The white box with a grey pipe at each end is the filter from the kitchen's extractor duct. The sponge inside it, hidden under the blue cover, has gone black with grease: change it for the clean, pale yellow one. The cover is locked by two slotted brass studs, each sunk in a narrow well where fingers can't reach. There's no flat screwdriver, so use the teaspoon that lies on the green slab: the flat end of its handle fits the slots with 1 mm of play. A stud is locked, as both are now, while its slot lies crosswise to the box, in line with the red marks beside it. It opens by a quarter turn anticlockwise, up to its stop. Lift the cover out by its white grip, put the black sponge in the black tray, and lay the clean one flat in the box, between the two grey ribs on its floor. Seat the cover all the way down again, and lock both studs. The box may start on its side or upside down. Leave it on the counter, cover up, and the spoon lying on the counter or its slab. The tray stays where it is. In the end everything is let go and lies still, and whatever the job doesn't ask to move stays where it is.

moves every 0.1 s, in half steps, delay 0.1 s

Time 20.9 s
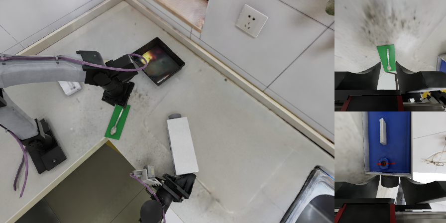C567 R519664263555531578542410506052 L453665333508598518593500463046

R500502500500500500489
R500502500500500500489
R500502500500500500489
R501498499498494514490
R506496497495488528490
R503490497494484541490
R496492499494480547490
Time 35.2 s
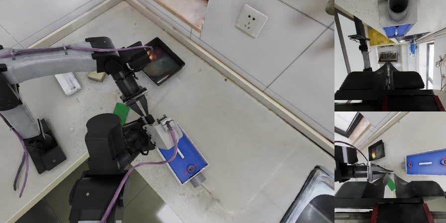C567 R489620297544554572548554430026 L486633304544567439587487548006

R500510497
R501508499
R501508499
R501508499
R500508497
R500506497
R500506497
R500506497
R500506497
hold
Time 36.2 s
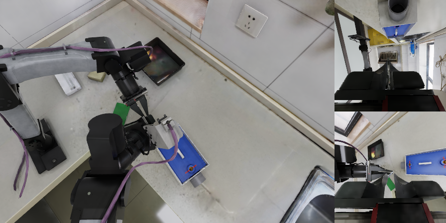C567 R489622297544555571548553430026 L486633304544567439587487548006

hold
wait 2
L499498501509500505496
L496496504517498511496
L500492508526496511496
L507484513533498509496
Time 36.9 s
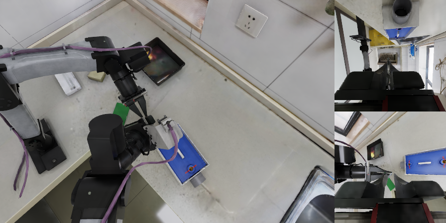C567 R489622297544555571548553430026 L484634305540571442587491549006

L507482510526498505496
L510484504520500500496
L508490500513500498496
L508486494510502498496
L508484494508502497496
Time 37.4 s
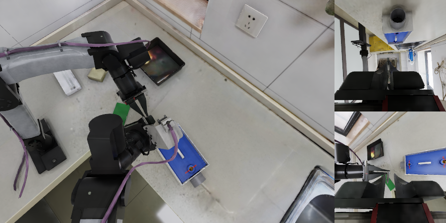C567 R489622297544555571548553430026 L484634307537577449586491550006

L510484493507502496496
L508488494504502496496
L503490497
L503492500
L500494500
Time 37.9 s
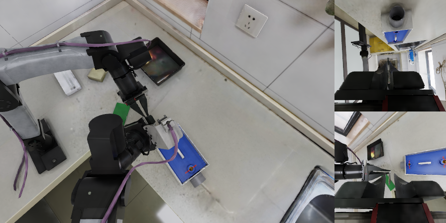C567 R489622297544555571548553430026 L485633306538578450587489549006

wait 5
R500496503
R503494506
R503494508
R503492511
R503492511
R503492511
R503490511
R503490511
R503492508
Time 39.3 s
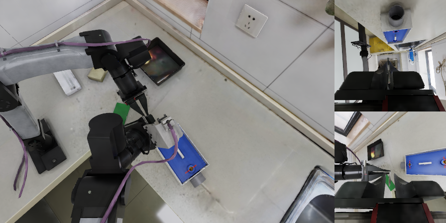C567 R489621298544555571548553430026 L485632306538578451587488548006

R502496504
hold
hold
hold
R500500500500500500474
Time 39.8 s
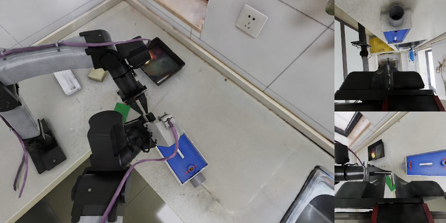C567 R489621298544555571548553430026 L485632306538578451587488548006

R500500500500500500474
R500500500500500500489
R496496504
R496496504
R496496504
R497498503
R497498503
R497498503 L501500499500500500514
R497498503 L501500499500500500514
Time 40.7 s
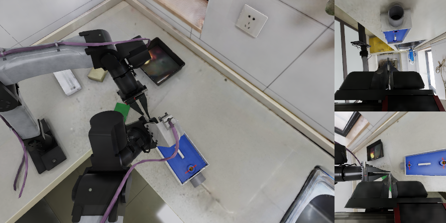C567 R490621298545555571548552429002 L485632306538578451587488549007

R497498503 L500502497500500500511
R497502497
R497502497
R497502497
R498502496 L485488524501500499512
L471472545503500497512
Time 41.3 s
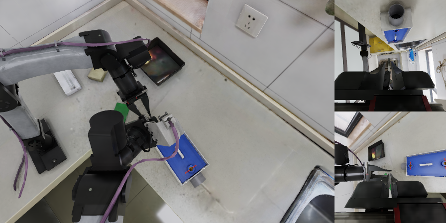C567 R490621299544554571548553430002 L484632305538578450587488548023

L463458562504502496507
L462466583515508481500
L464484587522516471500
L470500563519518477500
R516520498487500493499 L465504560522522474500
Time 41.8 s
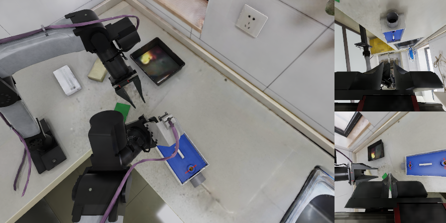C567 R490621298544555571548553430002 L477626318542578454587479545030

R531540496474500486499 L461506565525526471500
R530536501477498486499 L466506556521520475500
R542544499473500482499 L460510559523522475500
R551542496470500480499 L456510560525524474500
R547532497476500482499 L460510553521520478500
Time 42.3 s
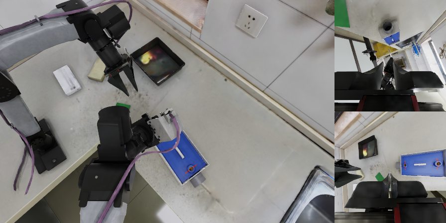C567 R493629298546563562552538423002 L471626329549577459587460530030

R551536496474500481499 L471510533515514487500
R549536495473502479499 L485510510507510493500
R548534496473502479499 L490508504503506497500
R542534496477502481499 L492508506
R537528496481502485499 L492508506
